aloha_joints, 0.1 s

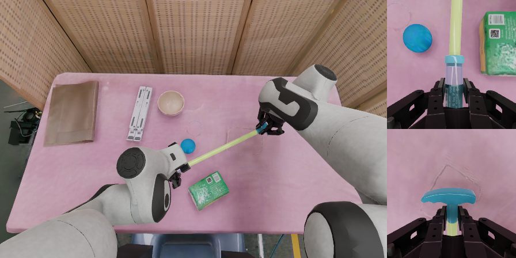R joints 1 26 -6 -113 19 128 -4, 575 -267 105, -13 23 -96, -87 -50 0, 17. L joints -26 -1 -3 -159 -38 168 21, 383 63 110, 14 -22 -97, -85 -53 0, 27. Camera 243 -2 879, 37 1 -93, 6 -100 2
[-0.446, -0.024, -0.061, -2.772, -0.670, 2.938, 0.362, 0.32, 0.009, 0.447, -0.106, -1.967, 0.335, 2.229, -0.065, 0.20]

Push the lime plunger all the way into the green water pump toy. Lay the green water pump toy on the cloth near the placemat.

[-0.447, -0.022, -0.058, -2.771, -0.673, 2.937, 0.369, 0.00, 0.023, 0.434, -0.105, -1.989, 0.334, 2.239, -0.048, 0.01]
